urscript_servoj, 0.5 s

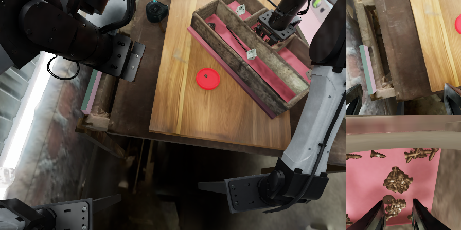R joints -15 144 120 -69 0 45, 451 -393 50, -5 2 -100, -87 -50 4, 30. L joints -36 88 77 -53 -5 -8, 307 64 240, 40 -19 -89, -45 -89 -2, 90. Camera 54 2 598, 31 -10 -95, -13 -99 6
servoj([-0.2670, 2.5125, 2.0891, -1.2055, -0.0067, 0.7781]) # right
rq_move(176) # right
servoj([-0.6292, 1.5374, 1.3402, -0.9164, -0.0864, -0.1363]) # left
rq_move(20) # left

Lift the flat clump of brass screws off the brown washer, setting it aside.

servoj([-0.2697, 2.4774, 2.0900, -1.2101, -0.0059, 0.7585]) # right
rq_move(174) # right
